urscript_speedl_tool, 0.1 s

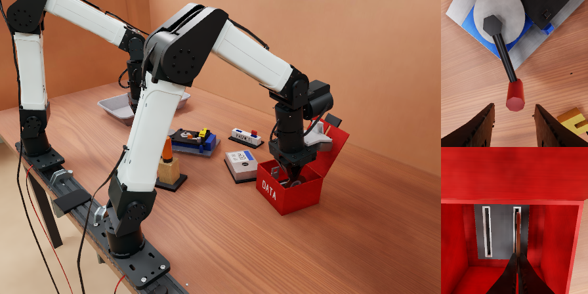R 177 448 644, 19 98 8, 42 -1 -91, 3. L -231 429 894, 0 100 0, 40 0 -92, 35. Camera 521, 0 50 87, 100 0 0

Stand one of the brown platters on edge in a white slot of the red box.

speedl(in_tool([0.000, 0.000, 0.000, 0.00, 0.00, 0.00]), a=5) # right
rq_move(255) # right
speedl(in_tool([0.000, 0.000, 0.000, 0.00, 0.00, 0.00]), a=5) # left
rq_move(161) # left
